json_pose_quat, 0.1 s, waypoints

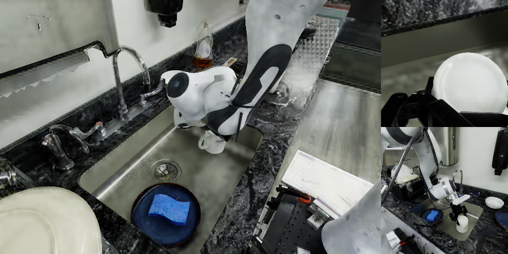R 481 -123 119, -9 -58 -81, -98 18 -1, 81. Camera 202 449 673, 44 -62 -65, -79 -61 5
{"arm": {"position": [0.481, -0.123, 0.119], "rotation": [0.231, 0.609, -0.731, 0.201], "gripper": 0.081}}

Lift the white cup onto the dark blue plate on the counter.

{"arm": {"position": [0.473, -0.130, 0.199], "rotation": [0.138, 0.330, -0.930, 0.089], "gripper": 0.041}}
